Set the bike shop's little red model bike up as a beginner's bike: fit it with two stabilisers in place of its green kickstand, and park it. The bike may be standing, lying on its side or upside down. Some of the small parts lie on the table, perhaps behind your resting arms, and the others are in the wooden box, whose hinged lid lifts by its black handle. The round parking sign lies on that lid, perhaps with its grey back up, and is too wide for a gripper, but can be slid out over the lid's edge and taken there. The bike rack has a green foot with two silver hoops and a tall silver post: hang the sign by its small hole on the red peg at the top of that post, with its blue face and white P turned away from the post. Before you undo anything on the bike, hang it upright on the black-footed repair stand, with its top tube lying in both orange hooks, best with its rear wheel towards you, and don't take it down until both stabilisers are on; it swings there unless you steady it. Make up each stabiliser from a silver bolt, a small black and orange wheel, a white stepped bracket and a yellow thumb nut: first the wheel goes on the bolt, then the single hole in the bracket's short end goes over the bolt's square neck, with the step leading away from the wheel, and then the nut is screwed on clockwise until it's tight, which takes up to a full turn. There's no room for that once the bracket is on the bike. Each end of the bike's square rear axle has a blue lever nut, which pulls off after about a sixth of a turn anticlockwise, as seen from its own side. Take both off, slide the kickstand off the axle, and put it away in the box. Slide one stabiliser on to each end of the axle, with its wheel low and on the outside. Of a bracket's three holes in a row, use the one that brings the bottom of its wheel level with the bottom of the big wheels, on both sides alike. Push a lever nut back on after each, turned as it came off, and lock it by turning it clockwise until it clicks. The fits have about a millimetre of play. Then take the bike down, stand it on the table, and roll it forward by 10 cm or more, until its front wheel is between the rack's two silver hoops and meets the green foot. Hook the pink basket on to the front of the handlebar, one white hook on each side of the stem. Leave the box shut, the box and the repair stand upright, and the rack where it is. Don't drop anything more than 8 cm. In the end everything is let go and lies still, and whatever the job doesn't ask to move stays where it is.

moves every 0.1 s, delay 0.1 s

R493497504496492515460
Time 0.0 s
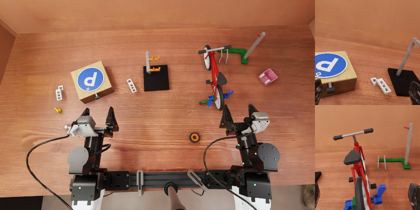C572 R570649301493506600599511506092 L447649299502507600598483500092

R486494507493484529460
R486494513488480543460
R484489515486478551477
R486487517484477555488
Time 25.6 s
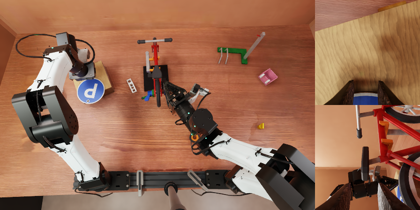C572 R506642319445499583499600501030 L421680346498598521599499513025

L507466463522469507500
L509468445526461507500
L507471443527457507500
L506476442529455506500
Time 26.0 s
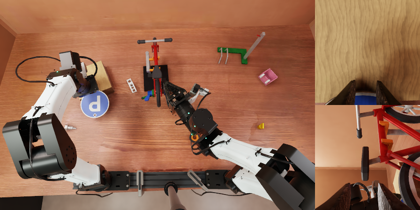C572 R506642319445499583499600501030 L424678327485594530591502541024

L505478445532454505500
L503479460537454501500
L501479475543455497500
L499480493547458493500
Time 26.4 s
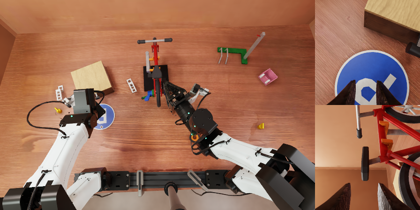C572 R506642319445499583499600501030 L428679303466585540567492574024

L498481502548460490500
L497481511549463489500
L497483515549465488500
L496483518549467487500
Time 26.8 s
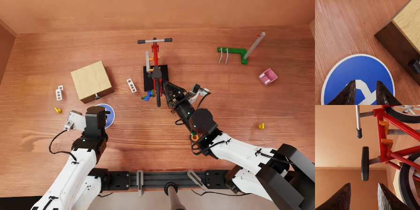C572 R506642319445499583499600501030 L428680300453566559536453581024

L496483520550468486500
L497487519548470486500
L499489518547471486500
L500490518542474487500
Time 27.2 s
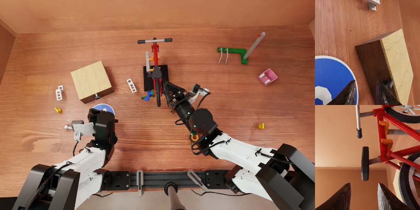C572 R506642319445499583499600501030 L428681306441542569506417555024

L501488520539477488500
L501485519532484491500
L504482520526489493500
L505482517519494495500
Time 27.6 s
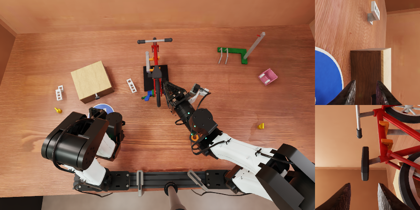C572 R506642319445499583499600501030 L426683307430528566490405529024

L508481518516497496500
L509482519514499497500
L510482519513500497500
L511483520512500497500
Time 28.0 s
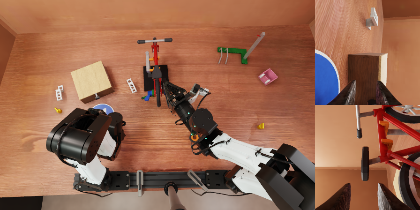C572 R506642319445499583499600501030 L426682308428524565487403522024

L508486515509500498500
L505490509507500498500
L502493504504500499500
L502496503
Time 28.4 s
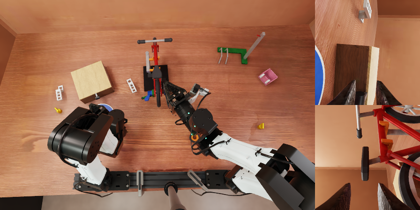C572 R506642319445499583499600501030 L428680311428521566486402516024

L501496503
L501498502
hold
hold
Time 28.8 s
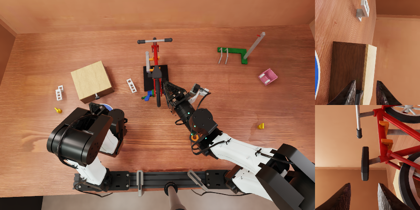C572 R506642319445499583499600501030 L428679312428520566486402514024

hold
R489496487510497490500 L486484504503499501506
R477491474520494481500 L471469507505497501506
R461481458530489474500 L455451504508495502500
R453473451537488471500 L449444501509495504500
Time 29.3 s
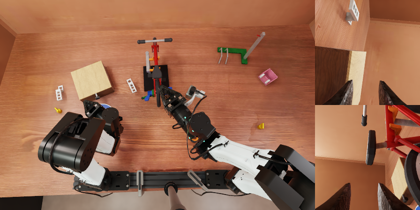C572 R500640313439495579508599512030 L422671313425516564484401505029

R452483454541486468500 L485459516498509500500
R452494460543485467500 L522477533485523496500
R457506473544487466500 L555492535480532490500
R457513479545486466500 L571503529479534486500
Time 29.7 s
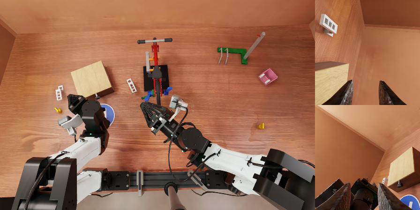C572 R486638298424490564531581550030 L416660315427523565484403516029

R464514492546488468500 L571517508473532484500
R469516499547489468500 L563523493469528483500
R472522503547489468500 L543525480468522480500
R474525507547489468500 L529528474467517478500
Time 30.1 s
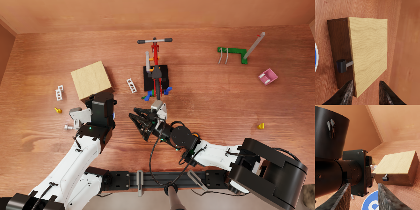C572 R476647295413497549545533583030 L437668313457563565484424563029

R474526509547489469500 L516534464466511475500
R475527509547489470500 L507536459465506472500
R476529510547489470500 L504534457469502472500
R477530512547489469500 L504531459473499473500
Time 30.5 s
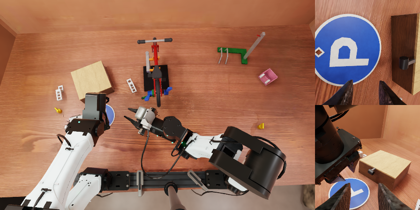C572 R470656296409505541540487591030 L437678299474589538473456586029

R475529509547488470500 L507531474483500481500
R472527505548487471500 L508531489492501488500
R473528507546488471500 L508524495496502492500
R476530511545490471500 L505520487494501494500
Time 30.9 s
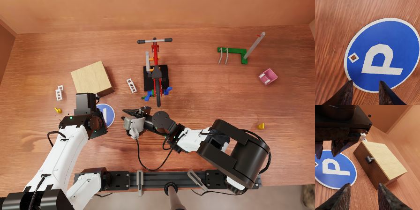C572 R463668299409522535513435575030 L438686293490597523467474591029

R478526511540491474500 L503514487494500496500
R481523511535493478500 L502512489495500497500
R486514508525495485500 L502512489495500497500
R490508505517497490500 L502512489495500497500
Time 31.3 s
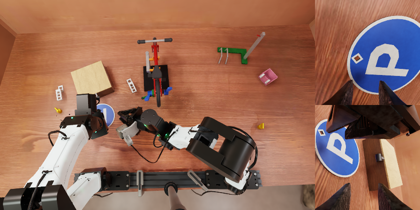C572 R459676300412532535487413548030 L439687292491597522466476591029

R492504505510499495500 L502509491496500498500
R493502506506500498500 L501505495
R493501506 L500503498
R493501506 L500502499
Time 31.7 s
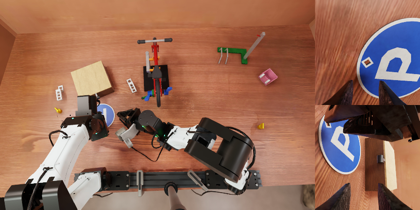C572 R459677299413534536482410541030 L439689290493598519466480592029

R493501506
R495502504
R497502502
hold
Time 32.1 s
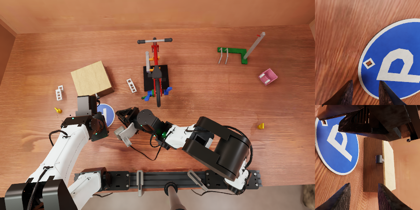C572 R457677301413533537482410540030 L439689290493598518466480592029

hold
hold
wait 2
L499505500
L499511501
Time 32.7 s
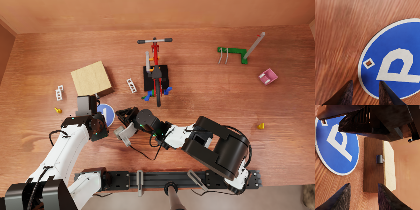C572 R457677301413533537482410539030 L439689290493598519466480592029

L499513500
L499512499
L499509500
L499508499
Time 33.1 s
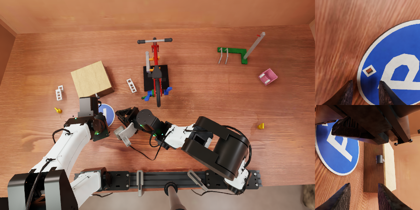C572 R457677301413533537482410539030 L439694291493598519466480592029

L499505499
L499502499
L500502499
L499502499
L499502499
L499502499
L499502499
L500502499
L500502499
L499502499
L499502499
L499502499
L499502499
L498499506502500500500
L496496514503500500500
L495496517
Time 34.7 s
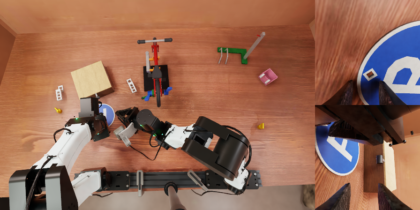C572 R457677301413533537482410540030 L439695291493598519466480592029

L494496519
L494496517
L493496517
L493496518
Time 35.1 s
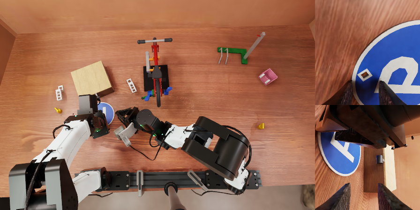C572 R457677301413533537482410540030 L437694294493598520466479592030

L493496518
L493496517
L493496517
L494499512500500501500
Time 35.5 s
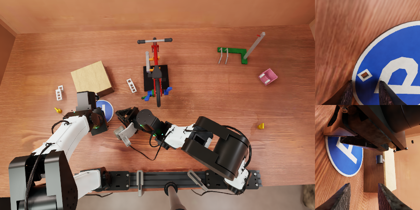C572 R457677301413533537482410540030 L436694297494598520466479592030

L494502508499500501500
L495502506
L495502505
L496502504
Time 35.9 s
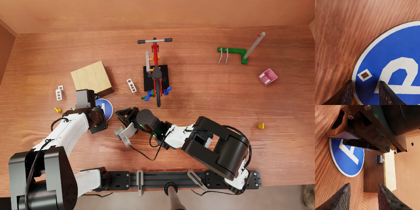C572 R457677301413533537482410540030 L436694299494598520466479592030

L496502504
L496502504
L496502504
L496502504
L496502504
L496502504
L496502504
L496502504
L496502504
L496502504
L496501504498500500500
L496500504
L496496505
L496491507501500501500
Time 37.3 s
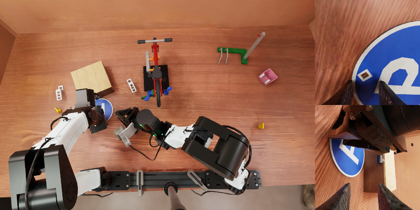C572 R457677301413533537482410540030 L436695299494598519466480592030

L495487508
L495484509
L495480511503500502500
L495476514504500502500
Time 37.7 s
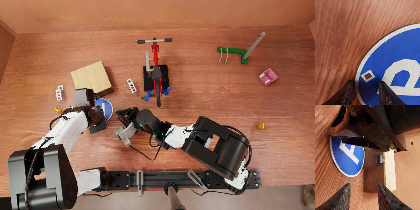C572 R457677301413533537482410540030 L435694298495599516466483592030

L494473515505500502500
L494472516505500502500
L494473515504500502500
L494475514504500502500
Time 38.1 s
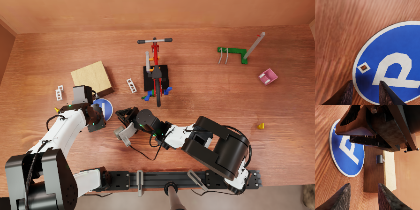C572 R457677301413533537482410540030 L435690298495599516466483593030

L494476514504500502500
L494476514504500502500
L493475516505500502500
L493475517505500502500
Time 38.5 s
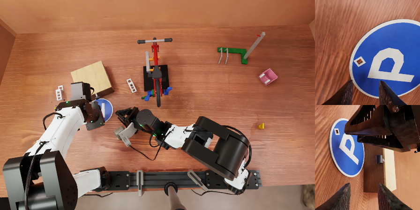C572 R457677301413533537482410540030 L435687299495599515466484593030

L494479515505500502500
L495482513505500502500
L496485510504500502500
L496486509504500502500
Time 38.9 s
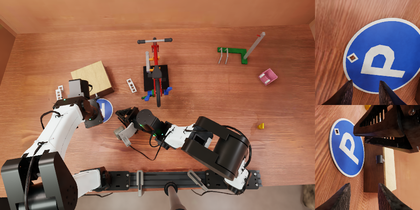C572 R457677301413533537482410540030 L434685301495599516466483593030

L496486510504500502500
L496486510504500502500
L496488508504500502500
L497492504
L497497501
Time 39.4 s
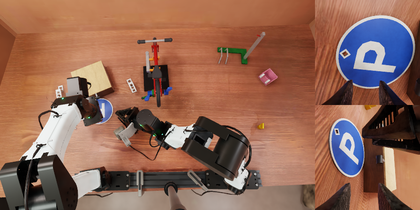C572 R457677301413533537482410540030 L434682303494598519466480592030

L498499501
hold
hold
hold
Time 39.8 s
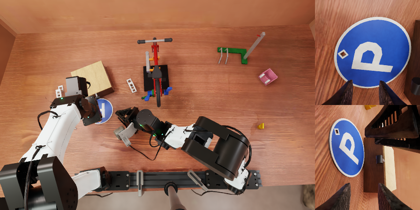C572 R457677301413533537482410540030 L433681304493598520466479592030

hold
L506513489498500499506
L512526479496500498506
L513537471494500498500
L511541469492500498500
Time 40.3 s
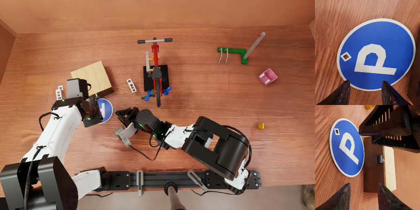C572 R457677301413533537482410540030 L434684301493598519466480592035

L508533481495500498500
L507528490496500498500
L506522494497500499500
L506518495498500499500
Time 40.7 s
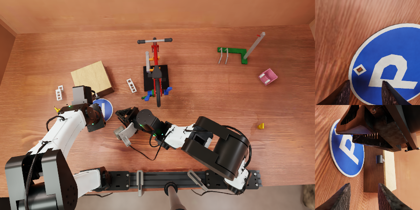C572 R457677301413533537482410540030 L434691299493598518466481592035

L506514492
L507513489496500498500
L507513488496500498500
L507513488496500498500
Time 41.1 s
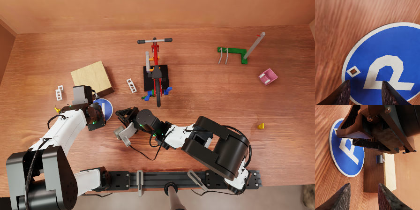C572 R457677301413533537482410540030 L434692301493598520466479592035

L507513488496500498500
L507513488496500498500
L506511490496500498500
L504506495
L503503498
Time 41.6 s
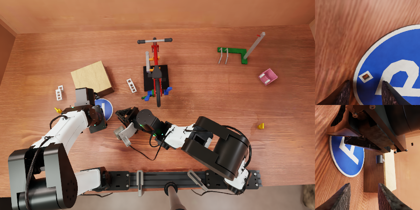C572 R457677301413533537482410540030 L435695298494599516466483592035

L503502499
L503502499
L503502499
L503502499
L503502499
L503501499
L503502499
L503502499
L503502499
L503502499
L498498506501500500500
L492495514503499500500
L493496515
L494496516501500500500
L494496516
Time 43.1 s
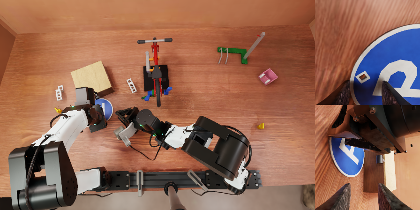C572 R457677301413533537482410540030 L435694299494598516466483592035

L494496518
L494495519
L494494519503500500500
L494491519505500500500
